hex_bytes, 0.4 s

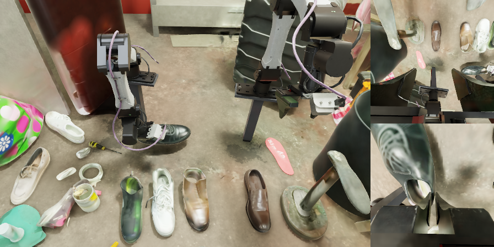R -182 903 731, 38 91 18, -23 28 -93, 9. L 324 517 505, 1 92 -40, -100 0 -1, 86. Camera 1019, 0 74 67, 100 0 0

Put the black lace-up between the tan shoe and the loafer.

7FF804800800800800FFF800800800800800800000
